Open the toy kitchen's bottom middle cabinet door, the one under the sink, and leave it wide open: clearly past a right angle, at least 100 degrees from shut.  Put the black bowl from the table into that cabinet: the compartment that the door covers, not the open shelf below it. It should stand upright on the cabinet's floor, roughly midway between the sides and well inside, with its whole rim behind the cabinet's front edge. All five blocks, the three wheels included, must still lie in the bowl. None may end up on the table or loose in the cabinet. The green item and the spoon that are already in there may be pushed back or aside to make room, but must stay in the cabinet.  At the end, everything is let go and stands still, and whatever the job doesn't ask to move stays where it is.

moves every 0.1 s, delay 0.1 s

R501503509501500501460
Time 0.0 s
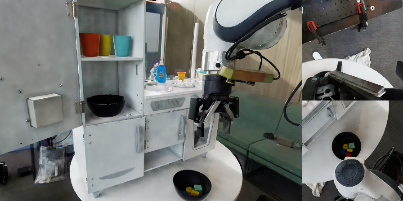C516 R544561360501599484407495463087e624470286

R501505519503499501460
R502511539506498503460
R505516557509497504465
R508520570510497504474
R509523576511497504484
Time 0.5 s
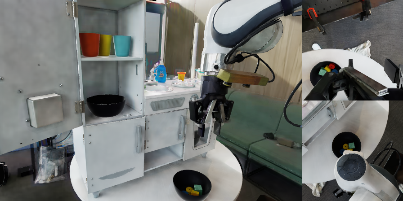C516 R544564373497600492408494461046e621468290

R509524579511496504494
R507523580512495504500
R506522581512495503500
R506521582512495503500
R506521583512496503500
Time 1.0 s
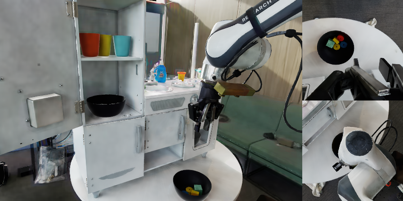C516 R546572398490599506410494457040e613463301

R506522584512496502500
R507522584513496502500
R506523584513495502500
R505522581512495502500
R504521579511496503500
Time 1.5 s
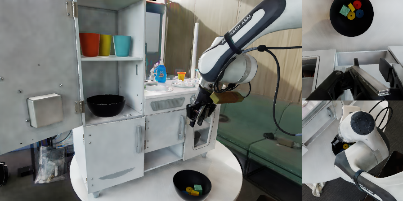C516 R549580429484596524412498452040e601461321

R501517565509497502500
R499513552508497502500
R497508533505497501500
R497502519503498500500
R497498510
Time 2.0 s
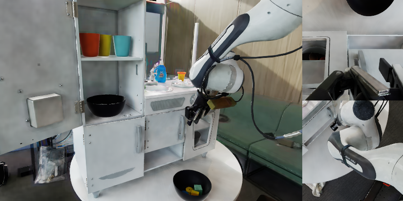C516 R549586446482593531413500450040e593463335

R498496506
R499496504
R500497503
R501497503
R500498502
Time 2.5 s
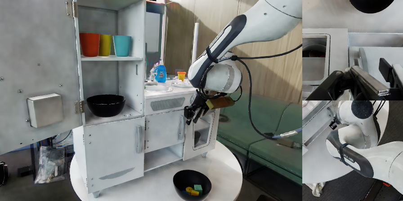C516 R549585448482593531413500450040e592463336

hold
hold
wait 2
R496505506
R491510512
R486517521
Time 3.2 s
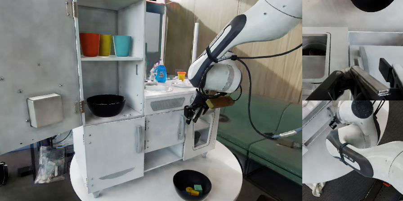C516 R548585448481593532414500449040e591464338

R482524527
R482524527
R483522524
R488516517
R491509510
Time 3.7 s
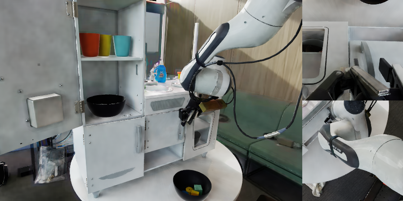C516 R544592456482593532414501450040e585467345

R495504505
R496501502
R496500501500500501460
R497501500500500501460
R498501500500500501462
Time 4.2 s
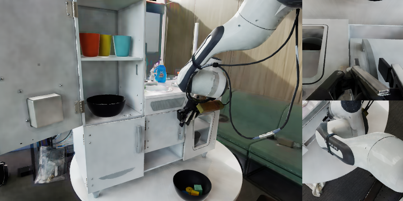C516 R542592457482593532414500450028e583468347

R499501500500500500472
R501501501500500500482
R501501501500500500487
R501501500500500500487
R501501500500500500487
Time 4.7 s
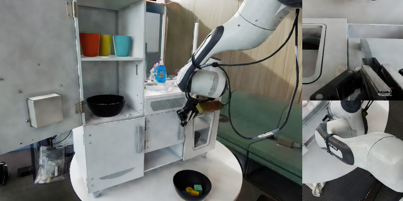C516 R542592457481593532414500449013e584468347

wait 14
R503501496500503500490
R505501492500505500490
R508502481500512500490
R512502470500517500490
R515502456499523499490
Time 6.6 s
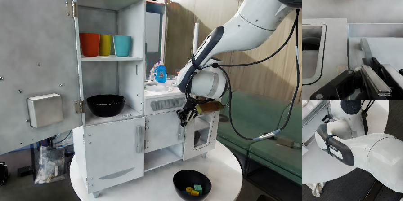C516 R542592456483592535411501455013e584467345

R516502447498525500490
R512502453498521501490
R509502452498520502490
R506502460498516502490
R505502457498518501490
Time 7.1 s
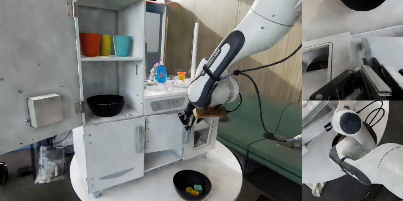C516 R546592445493592538402501478013e589464339

R503501463498515501490
R501501455497519501490
R499501449497523501490
R495502442497527501490
R492502438498529501490
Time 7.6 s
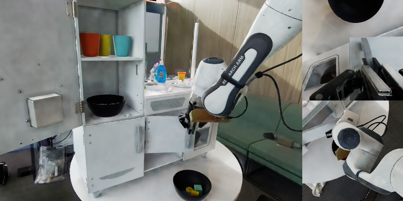C516 R547592434500592539400500500013e594462333

R487502437498530500490
R483501438499529500490
R478501441499529500490
R475501444500529500490
R471501448501528500490
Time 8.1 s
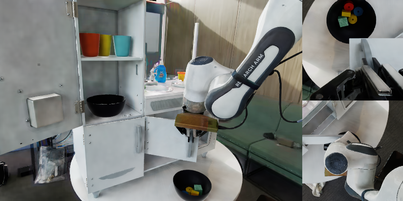C516 R543593417512593534405500533013e597461326

R468501451501528500490
R464500454501528500490
R463500458500528500490
R461500463500528499490
R461500468500529498490
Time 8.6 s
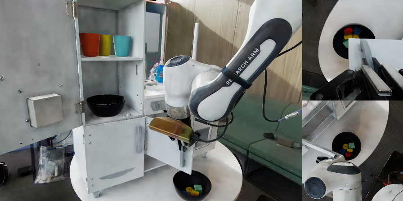C516 R530593398522593528424499566013e593461323

R460500472500529498490
R458499474500529497490
R456499478500529497490
R454499480500530497490
R453499484500530497490
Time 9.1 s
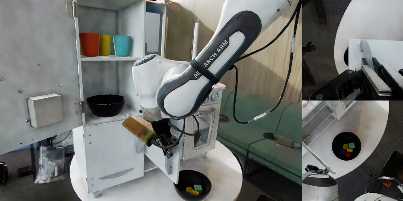C516 R515593389530594517451499587013e583463328

R452499487500530497490
R454499491500528497490
R456499494500526497490
R466499497500521496490
R474499499500516496490
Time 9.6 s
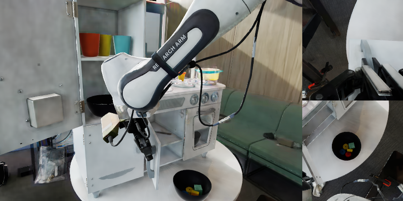C516 R500593385534594507479500598013e572467333

R484499499501511497490
R492499500501507497490
R498499500501504497527
R500499500501502497527
R501499500501502497527
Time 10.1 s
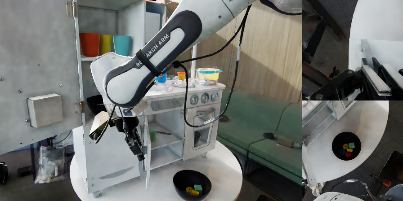C516 R495594385535594503489501599021e566470336

R501497500501502498518
R501493501502502498509
R501491500
R501492500
R501495500
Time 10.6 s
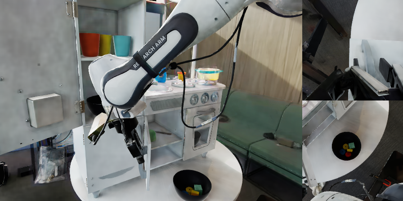C516 R494594385537593502491501600040e565471337

R503497501
R504498502
R503499501
R503499500
R502499499
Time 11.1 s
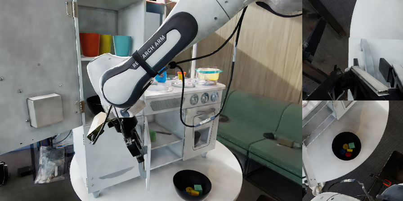C516 R494593385537593503491500600040e565471337

R502499499
R502499499
R502500498
R502500498
R502501499
hold
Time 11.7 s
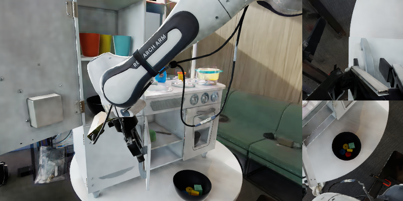C516 R495593385537593504491500600040e566470336

hold
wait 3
R498491500499500502500
R497482500499499503500
R495463499499499505500
R495446498498498506500
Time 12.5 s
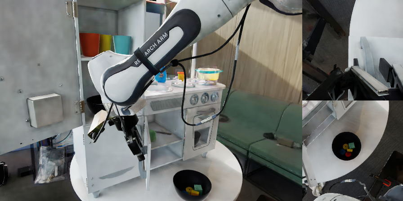C516 R494590386536593505491498600040e569469334

R498432497497497508500
R499424497496496510500
R516435505494495515500
R533450513492493519500
R553474522492492522500
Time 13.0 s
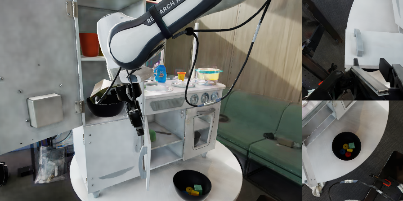C516 R496565387522597504486499599040e583463327

R564493527492492525500
R568510525493491526500
R568519521494490526500
R562530515495490524500
R556538512496490522500
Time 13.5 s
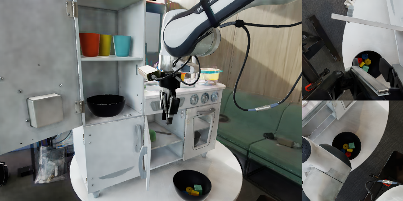C516 R518566399496600496477503597040e601460319

R547548507497490519500
R540556505498490516500
R535561504500492512500
R532564505502493509500
R530566507504494507500
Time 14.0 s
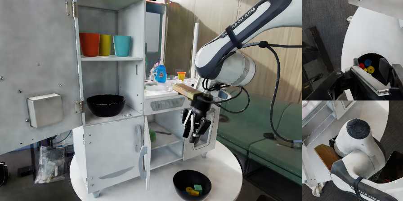C516 R537585400475596490465501594040e608461319

R530568509506495505500
R532569512508496503500
R535570514510497501500
R538571516512498499500
R540573518514499498500
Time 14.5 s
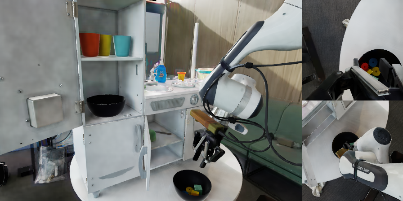C516 R550611398464593495462490592040e597462331

R540573520515499497500e411530553
R540574523516499497500e412538557
R534566525515499497500e422539553
R527557525512498497500e434539548
R519541526509498497500
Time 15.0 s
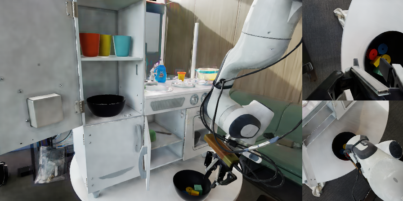C516 R561631397465593508463478590040e579468343

R510525525506498498500
R502512523504499499500
R498505520503499501500
R497503518503499501500
R497502516503499501500
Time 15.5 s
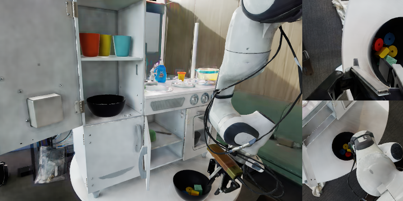C516 R564636400467594510461476589040e570473349

R499503513
R500504508
R501504503
R500503500
hold
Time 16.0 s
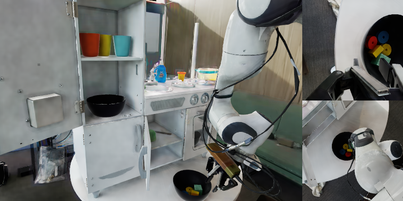C516 R564637404466593512461474588040e569474351

R499499499
R498498499
R498498498
R498498498
R498498498
R498498498
R499498499
R500498499
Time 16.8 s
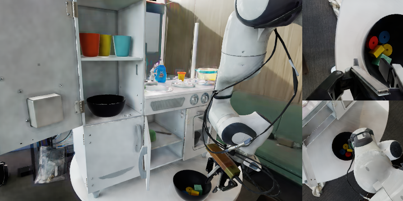C516 R564637404466593512460474588040e568475351

R500498499
R500498499
R500498499
R500498499
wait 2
R501499498
R502500498
R502500499
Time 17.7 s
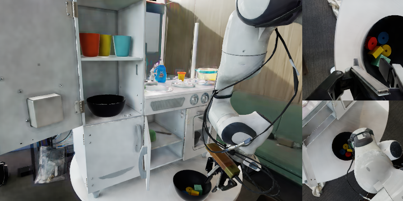C516 R564637404466593512460474588040e569475351

hold
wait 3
R497507501
R493514501
R490525503
R487536505
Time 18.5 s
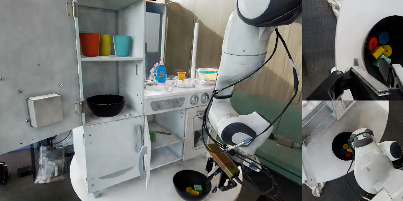C516 R563637403466593512462474589040e567476351

R487544508
R489549510
R492545510
R494540510
R497529509
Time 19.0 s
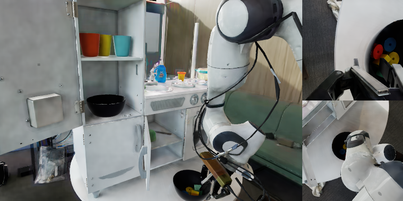C516 R558648403466593512462475589040e559483355

R499521509
R499514508
R499511507
R499510506501499501460
R499510506501499501460
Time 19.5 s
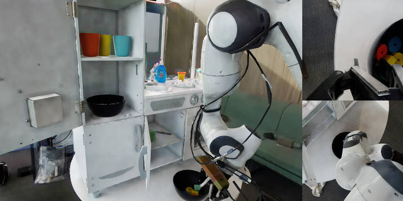C516 R558651404467594512462476589039e556487357

R500510505501499501463
R501508503501499500472
R501505502500499500482
R501502501500500500491
R499499501500500500492
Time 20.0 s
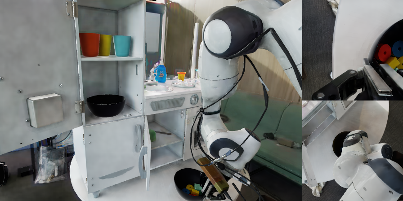C516 R558653405466593512461474588008e554489359

R500499500500500500492
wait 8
R500493500
R500486500
R499471500
R499457500
R494438501500499501492
R489423500
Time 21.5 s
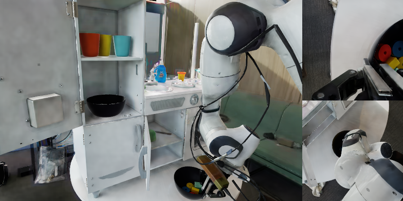C516 R558648407468594511459475588008e559484356

R482414499500498502492
R476411497501497503492
R473413496501496503492
R473416494501496503492
R476426493500496503492
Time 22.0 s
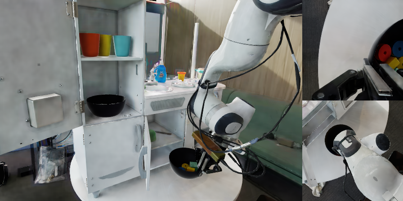C516 R551622411468594509453476585008e576469343

R479435492500497504492
R485449492500499504492
R490461492501500503492
R496475492
R499485493
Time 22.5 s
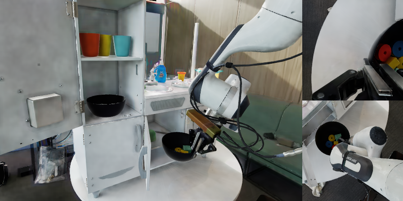C516 R544605411466594507449475582008e593462333

R501491494
R501493495
R500494496
R500493497
R499493497
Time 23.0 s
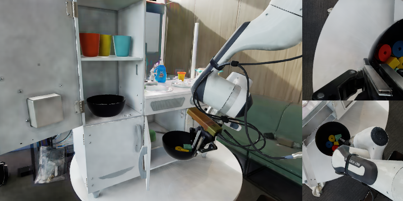C516 R545605410466594508450475583008e596462331

R498494497
R498496498
R499499499
hold
R500502500
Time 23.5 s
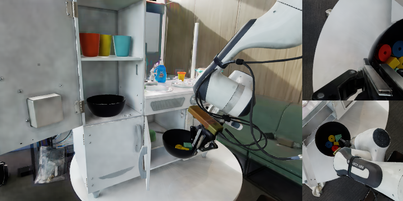C516 R545603409464593508451474583008e599461330

R500502501
R500502501
R500502501
R500502501
R500502501
R500502501
R500502501
R500502501
R500502501
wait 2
R499500502
R499499502
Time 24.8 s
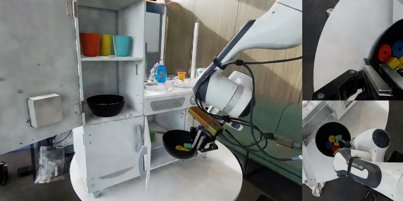C516 R545603409465593508450474583008e598462330

R499499502
R499499502
R499499502
hold
hold
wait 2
